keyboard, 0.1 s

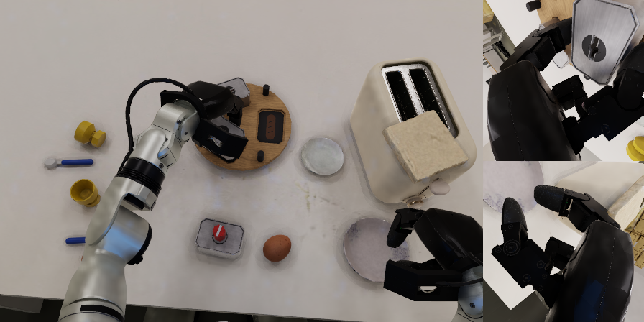R 236 564 131, -26 97 -3, -10 0 99, 21, tips 5 71 130, 4 99 126, -40 44 61. L -33 614 365, 18 97 -16, -60 -2 -80, 53, tips -5 -54 133, -7 -116 135, -41 -42 56. Camera 677, 0 89 45, 100 0 0

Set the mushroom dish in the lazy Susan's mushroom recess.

R> z6 L> a1 f3 q1 x47
